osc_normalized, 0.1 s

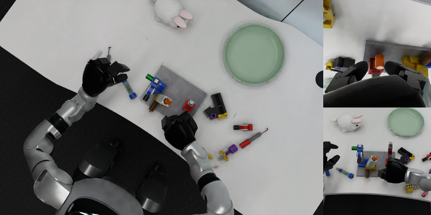R 328 -52 48, 62 10 -78, -15 99 1, 29, tips -10 55 135, -11 93 132, -47 33 64. L 359 165 149, 72 -55 -41, 48 -3 88, 29, tips 6 62 125, 8 99 131, 44 39 55. Camera 242 -26 1392, 6 4 -100, 50 -87 0

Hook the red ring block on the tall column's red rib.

[-0.009, -0.055, 0.097, 0.003, -0.003, -0.022, 0.24, 0.000, 0.000, 0.000, 0.000, 0.000, 0.000, 0.000, 0.000, 0.000, 0.000, 0.000, 0.000, 0.000, 0.000, 0.000, 0.30, 0.000, 0.000, 0.000, 0.000, 0.000, 0.000, 0.000, 0.000, 0.000]
